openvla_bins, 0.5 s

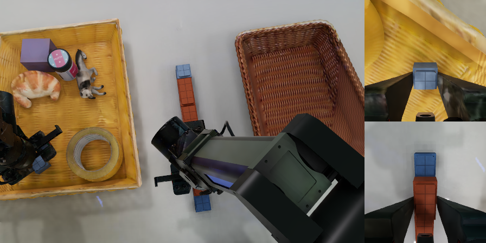R 35 119 751, 1 26 97, -99 14 -3, 31. L -303 89 781, 1 27 96, -80 58 -16, 31. Camera 802, 0 -26 -97

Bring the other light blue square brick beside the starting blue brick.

128 130 134 128 128 128 0 128 127 128 129 128 128 0
